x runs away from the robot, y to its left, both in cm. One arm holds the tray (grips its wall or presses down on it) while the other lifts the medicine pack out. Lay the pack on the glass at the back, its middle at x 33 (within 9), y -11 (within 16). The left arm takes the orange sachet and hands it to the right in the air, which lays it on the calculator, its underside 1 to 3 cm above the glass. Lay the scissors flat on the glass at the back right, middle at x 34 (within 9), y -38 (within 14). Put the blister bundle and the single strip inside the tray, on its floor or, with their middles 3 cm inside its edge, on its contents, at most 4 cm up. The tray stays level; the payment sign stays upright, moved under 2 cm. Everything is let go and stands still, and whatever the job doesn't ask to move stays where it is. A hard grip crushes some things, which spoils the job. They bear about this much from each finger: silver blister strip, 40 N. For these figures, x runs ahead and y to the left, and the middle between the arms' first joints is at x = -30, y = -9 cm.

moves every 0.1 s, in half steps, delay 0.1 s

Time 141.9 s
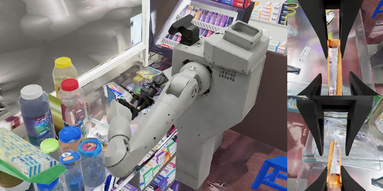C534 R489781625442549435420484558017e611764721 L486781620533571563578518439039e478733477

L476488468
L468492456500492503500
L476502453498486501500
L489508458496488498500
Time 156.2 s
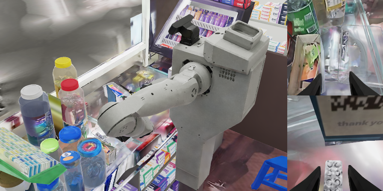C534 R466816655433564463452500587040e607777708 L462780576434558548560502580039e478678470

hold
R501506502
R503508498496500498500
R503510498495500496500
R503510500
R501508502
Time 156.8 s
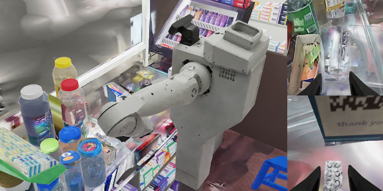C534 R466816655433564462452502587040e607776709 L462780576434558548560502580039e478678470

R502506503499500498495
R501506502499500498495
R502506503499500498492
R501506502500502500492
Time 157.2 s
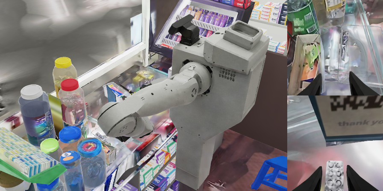C534 R466816654434563460451504587035e607776709 L462780576434558548560502580039e478678470

R501506504502502499492
R499506506503502500492
R499506508503502500492
R499504508503502500492
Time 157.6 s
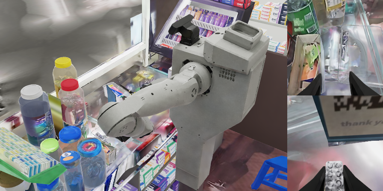C534 R467816653434563460451504587025e607777708 L462780576434558548560502580039e478678470

R498504507502502499495
R498504507502502499495
R498504507502502499506
R498504507
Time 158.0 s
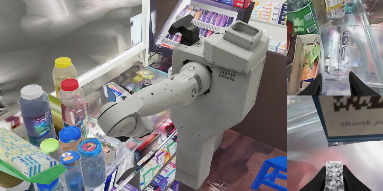C534 R467816653434563460451504587025e607777708 L462780576434558548560502580039e478678470

R498504507
R499506508
R499506508
R499504508
R499504508
R499504508
R499498508
R498490507
R500474507
R506458505
R508454501
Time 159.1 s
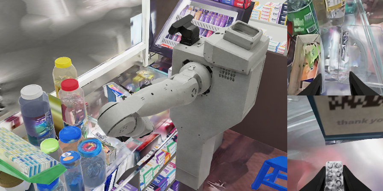C534 R467815655434565462453504588025e607776709 L462780576434558548560502580039e478678470

R504454499
R502470496e497486517
R501482494e498488514
R500488497
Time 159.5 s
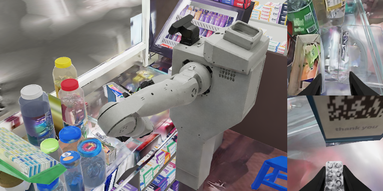C534 R468810656434565463453503588025e607775711 L462780576434558548560502580039e478678470

R499488496
R500488493
R499492496
R500494497
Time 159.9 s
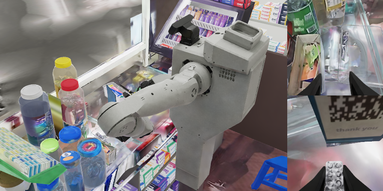C534 R468809655434565462452503588025e607774711 L462780576434558548560502580039e478678470

hold
hold
hold
hold
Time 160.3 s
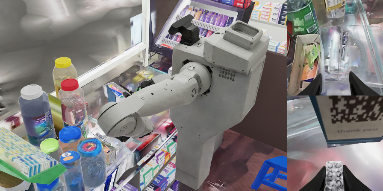C534 R468809655434565462452503588025e608774711 L462780576434558548560502580039e478678470

hold
R511496482499498506500
R522490466497498510500
R538484437495496514500
R551486413492492513500
R548480393492486513500
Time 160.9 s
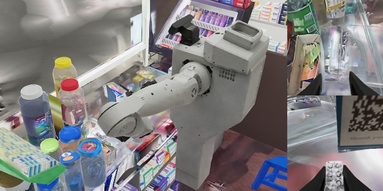C534 R472804648430558459450502587025e611775710 L462780576434558548560502580039e478678470

R537474388494482512500
R509468390495474511500
R485460385495468511500
R452456387499464506500
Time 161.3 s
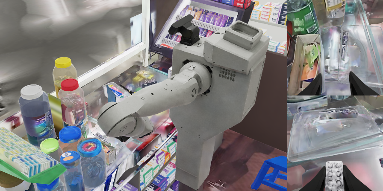C534 R479800622436551443434502575025e607778707 L462780576434558548560502580039e478678470

R432460394501464502500
R400484424509482491500
R379504447512500486500
R391540476513512483500e392516437
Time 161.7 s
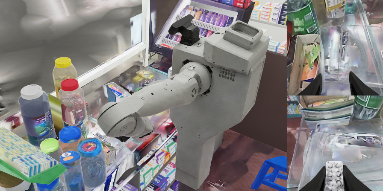C534 R466796609446554436424502565025e588779703 L462780576434558548560502580039e478678470

R409566490513518483500e424518439
R449576495507514490500
R485574493502504496500
R502560499
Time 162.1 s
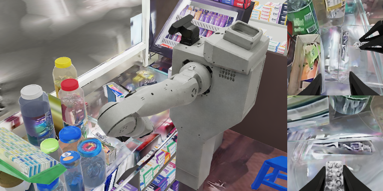C534 R451807607445562444431503572025e574782693 L462780576434558548560502580039e478678470

R503546500
R502520499
R500506497e496496505
Re496496505
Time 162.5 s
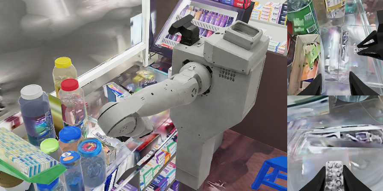C534 R452814607446563444431504572025e576783692 L462780576434558548560502580039e478678470

hold
R498502504
R500502503
hold
R498502501502500499514
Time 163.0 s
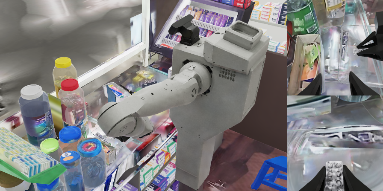C534 R452815607446563444430504572025e575782693 L462780576434558548560502580039e478678470

R500500500500500500513
R500500500500500500509
R502500499
R503478500
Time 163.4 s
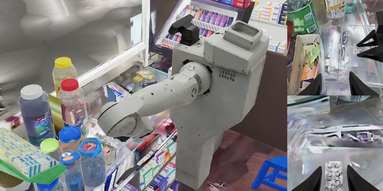C534 R452815607446563444430504572037e575782694 L462780576434558548560502580039e478678470

R505458504e491484521
R525434514502506499500e510484530
R543424528506512495500
R580450545507520490500
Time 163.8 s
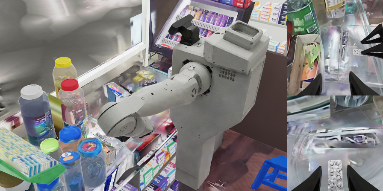C534 R454806609445565448433503574037e577780697 L462780576434558548560502580039e478678470

R609490551509526481500
R625520562508528477505e587470568
R617516578509526479505
R593500608513528483507e572434591
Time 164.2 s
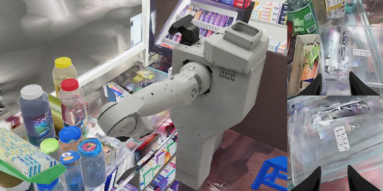C534 R474803618446574460448508585040e591779704 L462780576434558548560502580039e478678470

R587494619514528485505e579434581
R591502614513526483508e587440568
R591504614511526485506
R587508612510526483508
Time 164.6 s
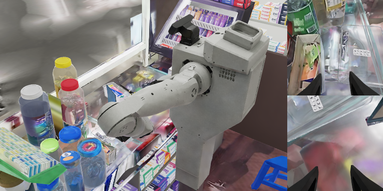C534 R492803643448583479468504595049e607767718 L462780576434558548560502580039e478678470

R581510614510526483506
R577512605508522484508e575426549
R572508601507520485506e568414552
R551502587507516490505
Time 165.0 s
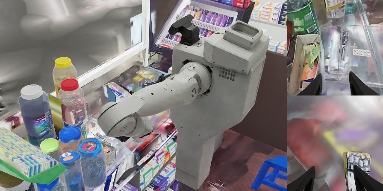C534 R508806661456589489483503598058e621757725 L462780576434558548560502580039e478678470

R528492572509514496500
R516498528503506498500e510468517
R508500497e499480513
R499496498
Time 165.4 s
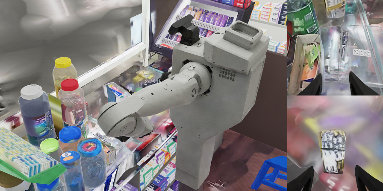C534 R512806671458591496489499599060e627749729 L462780576434558548560502580039e478678470

R491488504
R496494501
hold
hold
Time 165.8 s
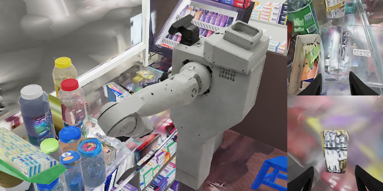C534 R512805671458591496489500599060e626749730 L462780576434558548560502580039e478678470

R489508498498496501500
R476520498498492501500
R468534501500490500500
R463544497500490500500e451490514
R474542494499494498500e456482517
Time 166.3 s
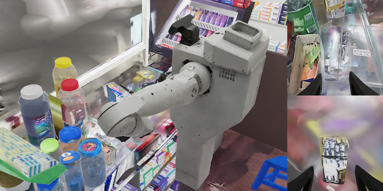C534 R507809670457590493484500599060e623749730 L462780576434558548560502580039e478678470

R477536502e463480517
R478520511
R488512507
R497510500500500500460
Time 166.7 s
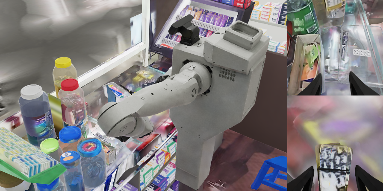C534 R504815671457590492482500598060e617747732 L462780576434558548560502580039e478678470

R502508496500498500460e492490506
R502506499500498500460e493490508
R503506500499500498460
R504506502499502498460
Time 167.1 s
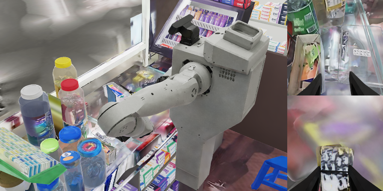C534 R503815670456589492481499598040e616746733 L462780576434558548560502580039e478678470

R503506500499500498460
R503486500
R501466502
R503452500
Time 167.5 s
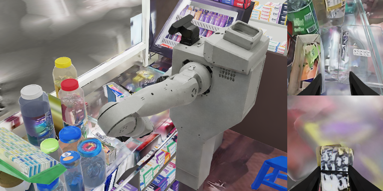C534 R504815670457590491482501598040e616745733 L462780576434558548560502580039e478678470

R495444504e488460521
R495464504e487466519
R495480504
R492486506
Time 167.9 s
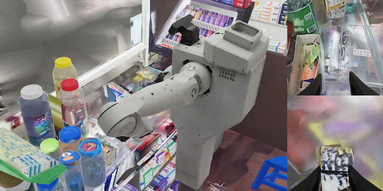C534 R504808670457590491481500598040e615741735 L462780576434558548560502580039e478678470

R498494501
R500496500
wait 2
R487488482500494503490
R475482466500488503490
R452468434498474507490
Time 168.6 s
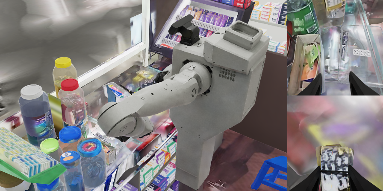C534 R503807669457590491479500598040e611741736 L462780576434558548560502580039e478678470

R432454406494464509490e395490505
R421450392495460511490e372484502
R413446391498458511490e358480495
R404448379498456511490e344484483
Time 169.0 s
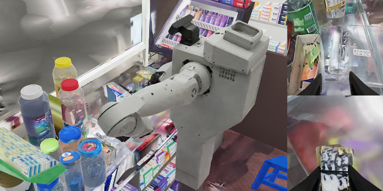C534 R492800651457587477457503590040e595740735 L462780576434558548560502580039e478678470

R407454370499456508490e338482472
R416474365501456504490e333482458
R416482358504456502490e327478443
R421504347506458498490e317480423
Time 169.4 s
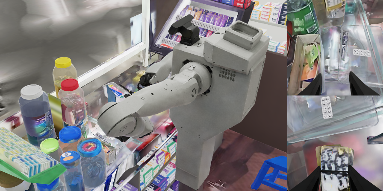C534 R480795634460586468439502580040e574738732 L462780576434558548560502580039e478678470

R421518337511460495490e310482403
R432550346512464493490e323492394
R441574352513468491490e339502385
R457594383511476492490e377514399
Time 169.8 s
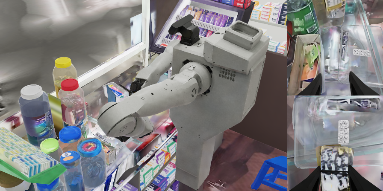C534 R471798617467588465428501569040e553737722 L462780576434558548560502580039e478678470

R469604414510482493490e414526417
R481588444505490496490e449528441
R492556471
R501520492
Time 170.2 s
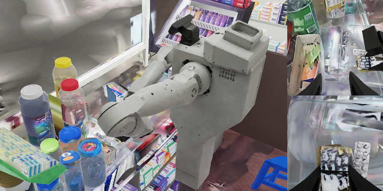C534 R467815603474590466422501562040e540740711 L462780576434558548560502580039e478678470

R497504502
R497502502
hold
hold
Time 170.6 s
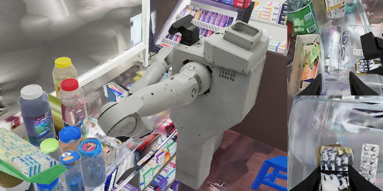C534 R467815603473590465422501562040e540741710 L462780576434558548560502580039e478678470

R497500502503500500514
R497500502503500500513
R498498501500500500512
hold
R501478502
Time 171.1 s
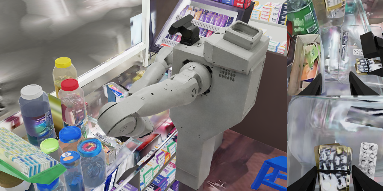C534 R467815604473590466422500563051e540741710 L462780576434558548560502580039e478678470

R505460504
R516430518
R524412532
R544426560
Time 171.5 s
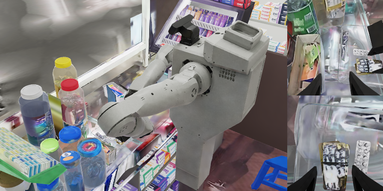C534 R469804606473590465422501562051e544737715 L462780576434558548560502580039e478678470

R555444581
R551470574
R537480554
R518490521e514474519
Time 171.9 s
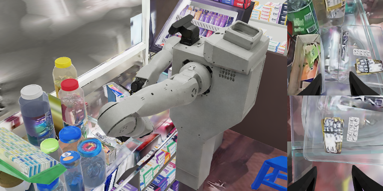C534 R477796620472590467423500563051e552730725 L462780576434558548560502580039e478678470

R511494502e499482506
R500496497
R499494496
R502498496
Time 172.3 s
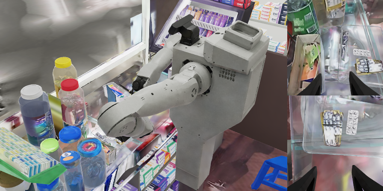C534 R478796620473590467422500563051e554728727 L462780576434558548560502580039e478678470

R502498496
R502498496
R502498496
hold
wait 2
